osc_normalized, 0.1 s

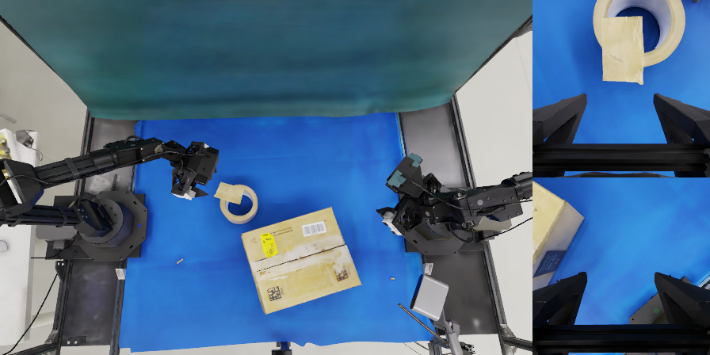R 18 -281 203, 26 32 -91, 74 -67 -2, 64. L 103 174 105, -17 -46 -87, -95 32 1, 64. Camera -143 20 1006, 27 0 -96, -2 -100 0

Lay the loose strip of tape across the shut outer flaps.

[0.014, -0.012, 0.002, 0.003, -0.004, -0.001, -1.00, 0.000, 0.000, 0.000, 0.000, 0.000, 0.000, -1.00]
